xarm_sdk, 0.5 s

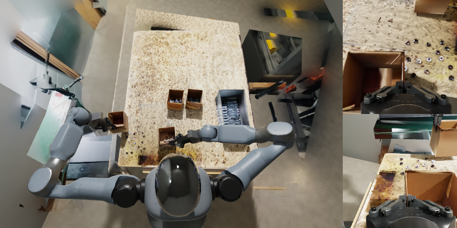R 269 44 121, -5 80 -60, 100 6 -1, 3. L 390 390 125, 4 -42 -91, -99 -10 0, 3. Camera 12 10 1281, 38 0 -93, -3 -100 -2
right.set_servo_cartesian([268.8, 43.8, 121.4, -179.4, -53.0, 92.9])
right.set_gripper_position(24)
left.set_servo_cartesian([389.8, 390.2, 124.6, 179.7, -24.8, -84.1])
left.set_gripper_position(25)

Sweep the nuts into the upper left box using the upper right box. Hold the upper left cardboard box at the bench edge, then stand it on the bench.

right.set_servo_cartesian([296.5, 94.2, 119.6, -179.8, -52.8, 90.1])
right.set_gripper_position(2)
left.set_servo_cartesian([314.5, 471.8, 96.7, 180.1, -25.2, -92.4])
left.set_gripper_position(0)
